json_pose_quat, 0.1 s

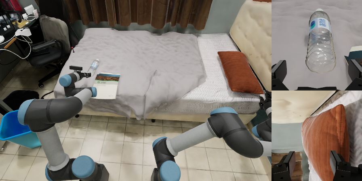R 523 -932 628, 97 -18 -18, -17 5 -98, 49. L 705 427 584, 84 -11 -53, -13 -99 0, 85. Camera -211 -69 1475, 64 4 -76, 7 -100 0
{"right": {"position": [0.523, -0.932, 0.628], "rotation": [0.412, -0.487, 0.594, -0.491], "gripper": 0.049}, "left": {"position": [0.705, 0.427, 0.584], "rotation": [0.031, 0.872, -0.055, 0.485], "gripper": 0.085}}

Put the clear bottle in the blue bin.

{"right": {"position": [0.524, -0.932, 0.629], "rotation": [0.411, -0.487, 0.594, -0.491]}, "left": {"position": [0.721, 0.421, 0.567], "rotation": [0.033, 0.872, -0.058, 0.485]}}
